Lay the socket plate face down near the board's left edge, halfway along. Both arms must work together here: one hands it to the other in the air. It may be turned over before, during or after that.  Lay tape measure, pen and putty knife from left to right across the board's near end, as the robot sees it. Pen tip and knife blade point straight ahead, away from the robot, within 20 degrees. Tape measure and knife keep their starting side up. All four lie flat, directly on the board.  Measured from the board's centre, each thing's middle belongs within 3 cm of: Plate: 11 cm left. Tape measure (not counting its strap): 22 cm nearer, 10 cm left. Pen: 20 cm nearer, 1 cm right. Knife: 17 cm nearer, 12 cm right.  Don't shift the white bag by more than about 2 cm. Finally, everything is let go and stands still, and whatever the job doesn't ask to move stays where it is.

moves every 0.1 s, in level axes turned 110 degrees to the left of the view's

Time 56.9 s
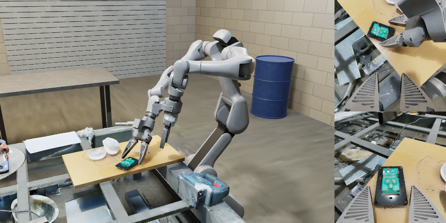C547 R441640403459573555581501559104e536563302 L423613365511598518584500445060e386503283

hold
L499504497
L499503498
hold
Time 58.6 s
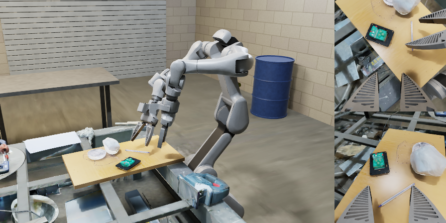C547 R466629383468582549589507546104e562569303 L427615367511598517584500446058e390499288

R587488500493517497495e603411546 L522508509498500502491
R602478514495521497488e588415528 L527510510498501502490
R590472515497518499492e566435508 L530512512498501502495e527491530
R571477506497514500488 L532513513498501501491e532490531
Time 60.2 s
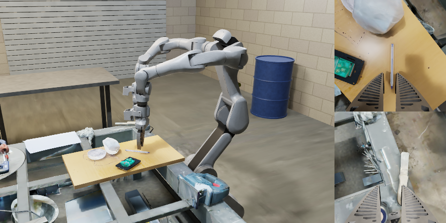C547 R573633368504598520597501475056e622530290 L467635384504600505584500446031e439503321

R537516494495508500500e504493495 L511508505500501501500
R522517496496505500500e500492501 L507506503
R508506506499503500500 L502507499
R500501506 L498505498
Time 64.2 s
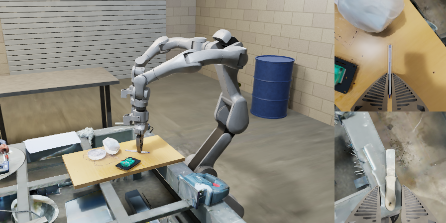C547 R582639367505599515595500469056e622529290 L468643384503600504584500446006e449506322

L501500500500500500495
L500495500
L500490500
L501481500
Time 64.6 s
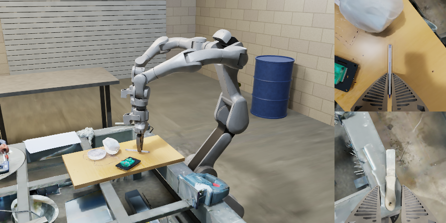C547 R582639367505599515595500469056e622529290 L468641384502600504584500446006e448505322

L502475501
L502482501
L501492501
L501498500
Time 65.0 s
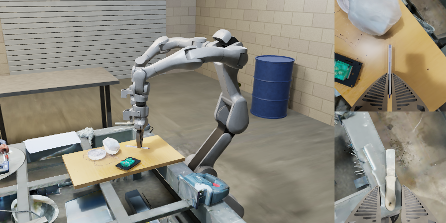C547 R582639367505599515595500469056e622529290 L468636384502600504584501446006e447501321

L502498500
L502498500
L502498500
L502499500
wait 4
R499504498 L500499498500508500495
R498508496 L500498496500515500495
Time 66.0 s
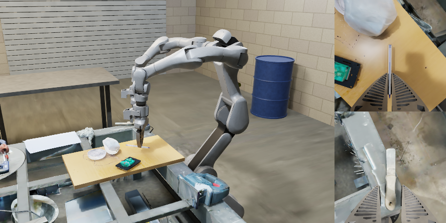C547 R581640367505599515595500469056e622529290 L469635383503600504582500443006e447501321

R499511498 L500498491501530500495
R502513500e498495503 L501498487501543500495
R503512502e498492505 L505498483500551499495
R501502510 L506498482500554498495
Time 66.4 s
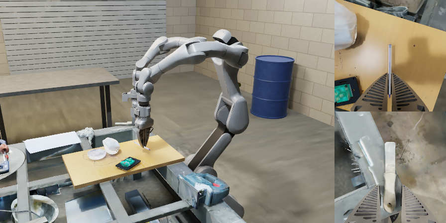C547 R581646365505599514595500469056e622528291 L468635378504600502531501405006e443494319

R500500509 L507498481499555498495e481489494
R502502505 L507498481499555499495e482495496
R503502503501500500488e499491503 L505502479499554499495
R503502501501500500488e499489503 L504503477499554499495
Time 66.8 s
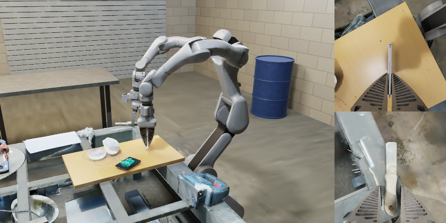C547 R581647366504599514595500469047e621527292 L469636372504600498455500411006e438491317

R502496506502500499466 L504503478499555499495
R502497505501500499472 L503504478498555499495
R501497503501500499487 L502506482498551500495e499511504
R502498503501500500488 L502509483499547500495e501513504
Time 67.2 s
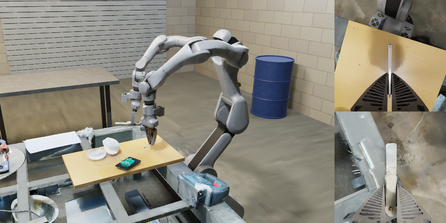C547 R581647366505599515595500469029e621526292 L471636366502600496409500458006e438492318

R501495502500500500488e499489503 L499512486499534500495
R501493502e499487504 L499512490498523500495
R498482506 L500510496499512500495
R499478504 L499509497499504501495
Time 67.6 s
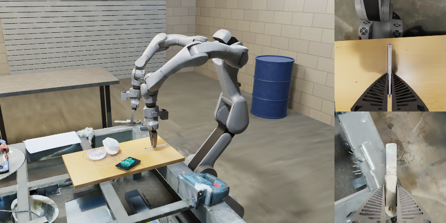C547 R582644367505599515595500469028e621522293 L471640363501600494400500492006e440496319

R499476500 L498505499500501501521
R499474500 L498502499500501500521
R499479500 L498502499500501500517
R498484501e501484499 L497501500
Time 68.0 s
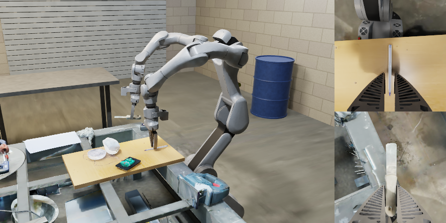C547 R582635366505599514595499469028e622519291 L471641363501600494400500493025e440497319

R498491501e499487501 L498501499
R497493505 L498501499
R498497503
R498499501
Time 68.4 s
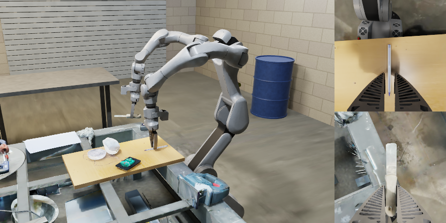C547 R582633367505599515595500469028e622516292 L471641363500600494400500493025e440496319

hold
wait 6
R492498500500499500490 L500491500
R484495499500498500490 L500482500
R466493499501495500490 L484470501
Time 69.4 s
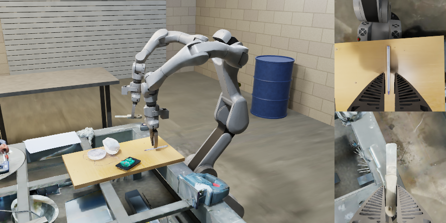C547 R577633366504599515596500471028e620515294 L469637362500600494400500494025e438494318

R451492501501493500490 L468463500
R439494499500491500490e476491528 L448468500
R436499496500490499490 L438476501
R433500496500490499490 L434483499e454496481
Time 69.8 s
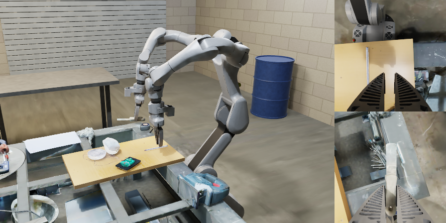C547 R553630366503599516598500482028e611512303 L448627361500600494400499495025e426487312

R433502494499490499490 L435486499e455502481
R434504494499490500490 L434490498
R435506495500491500490 L435492498
R435508495500491499490 L443494499
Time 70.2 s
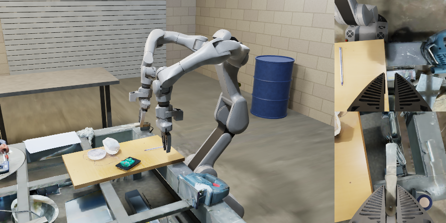C547 R530630365500599516600501493028e598513313 L425624360500600494400499495025e412488306

R434509494499490499490 L452496499
R439512494499491500490 L468497500
R444515493499492500490 L479498500
R458516493499494500490 L491499501
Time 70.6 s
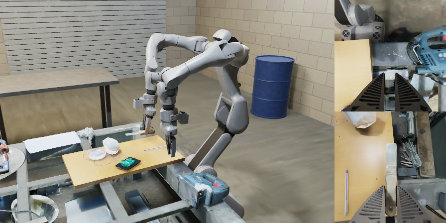C547 R505634365499599517600500505028e579518321 L410623359500600494400500494025e407490304

R471516494499495499490 L497499501
R485515496499496500490 L500499502
R492513497 L501499502
R497510498 L501499502
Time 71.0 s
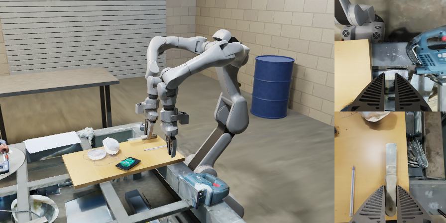C547 R499638364498599516600501509028e573521322 L410624359500600494400500494025e407490303

R499509498 L500499502
R501506499500499499524 L500499502e506496503
R502504499500500499524 Le507495503
R502503500500500499519 L501497505
